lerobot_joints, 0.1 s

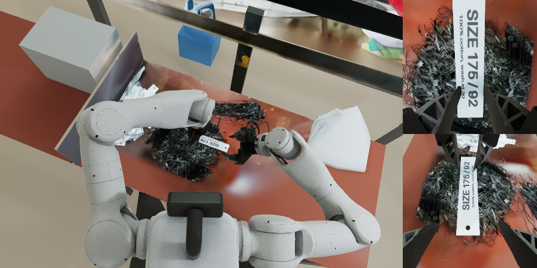R joints -75 -21 65 -122 34 42 46, 358 -122 149, 23 61 -76, 94 -34 0, 82. L joints 157 78 -142 -90 -53 37 -50, 401 -2 129, 0 0 -100, -94 34 0, 33. Camera -26 -8 1203, 38 -1 -93, 2 -100 2
{"right_j1.pos": -74.7, "right_j2.pos": -20.7, "right_j3.pos": 64.7, "right_j4.pos": -122.3, "right_j5.pos": 33.9, "right_j6.pos": 42.5, "right_j7.pos": 46.4, "right_grip.pos": 100, "left_j1.pos": 156.8, "left_j2.pos": 78.3, "left_j3.pos": -142.1, "left_j4.pos": -90.4, "left_j5.pos": -52.8, "left_j6.pos": 36.6, "left_j7.pos": -50.4, "left_grip.pos": 40}

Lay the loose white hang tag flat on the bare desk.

{"right_j1.pos": -74.3, "right_j2.pos": -20.2, "right_j3.pos": 64.0, "right_j4.pos": -122.3, "right_j5.pos": 33.9, "right_j6.pos": 42.3, "right_j7.pos": 46.0, "right_grip.pos": 100, "left_j1.pos": 156.8, "left_j2.pos": 78.3, "left_j3.pos": -142.1, "left_j4.pos": -90.4, "left_j5.pos": -52.8, "left_j6.pos": 36.6, "left_j7.pos": -50.4, "left_grip.pos": 32}
